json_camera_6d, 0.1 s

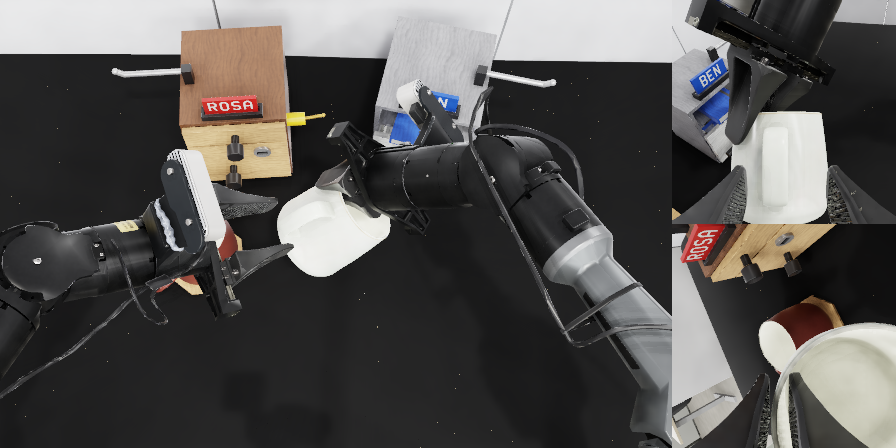R -2 -42 743, -66 0 75, 59 63 51, 9. L -62 3 678, 81 -16 57, 36 90 -26, 42. Camera 884, 0 -40 -92
{"right": {"position": [-0.002, -0.042, 0.743], "rotation": [0.470, -0.780, 0.413, 0.587, 0.626, 0.514], "gripper": 0.009}, "left": {"position": [-0.062, 0.003, 0.678], "rotation": [0.467, -0.410, -0.783, 0.360, 0.898, -0.255], "gripper": 0.042}}

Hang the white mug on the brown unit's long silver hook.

{"right": {"position": [-0.002, -0.042, 0.743], "rotation": [0.471, -0.780, 0.412, 0.586, 0.626, 0.515], "gripper": 0.000}, "left": {"position": [-0.060, -0.001, 0.674], "rotation": [0.451, -0.416, -0.790, 0.367, 0.893, -0.260], "gripper": 0.041}}
